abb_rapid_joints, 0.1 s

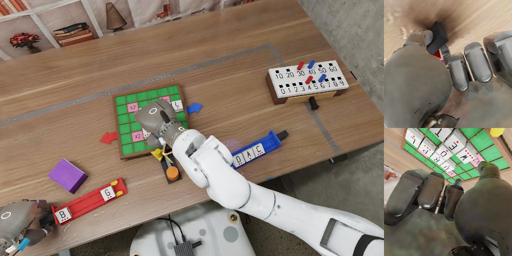R joints -49 -24 -43 -121 -82 -30 48, 514 18 115, 23 1 -97, -97 2 -23, 40, tips -65 -139 232, -61 -188 232, -30 -138 133, -6 -138 135, 8 -150 123. L joints 99 58 -14 -117 40 -1 -14, 393 350 22, 0 0 -100, 99 14 0, 15, tips -60 153 217, -62 179 220, -35 150 122, -17 156 123, 5 158 114. Camera 173 11 783, 41 -15 -90, -35 -94 0
T_ROB_R: MoveAbsJ [-48.7,-23.8,-43.3,-121.3,-81.7,-29.6,47.6], vmax, fine, tool0;
T_ROB_R: g_MoveTo 39.9;
T_ROB_R: Set_thumb [-65.4,-138.5,231.5];
T_ROB_R: Set_index [-61.3,-187.8,231.9];
T_ROB_R: Set_middle [-29.9,-138.2,133.4];
T_ROB_R: Set_ring [-6.2,-138.3,134.7];
T_ROB_R: Set_little [7.8,-149.8,123.4];
T_ROB_L: MoveAbsJ [98.6,57.6,-13.7,-117.3,39.6,-0.9,-13.6], vmax, fine, tool0;
T_ROB_L: g_MoveTo 15.5;
T_ROB_L: Set_thumb [-60.1,152.5,217.4];
T_ROB_L: Set_index [-62.0,178.8,219.6];
T_ROB_L: Set_middle [-35.1,150.2,122.3];
T_ROB_L: Set_ring [-16.6,155.7,122.7];
T_ROB_L: Set_little [4.8,158.2,113.9];

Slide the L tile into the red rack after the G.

T_ROB_R: MoveAbsJ [-46.9,-25.4,-39.6,-120.1,-76.8,-27.7,48.8], vmax, fine, tool0;
T_ROB_R: g_MoveTo 41.9;
T_ROB_R: Set_thumb [-65.1,-139.1,231.4];
T_ROB_R: Set_index [-61.1,-187.1,231.8];
T_ROB_L: g_MoveTo 10.4;
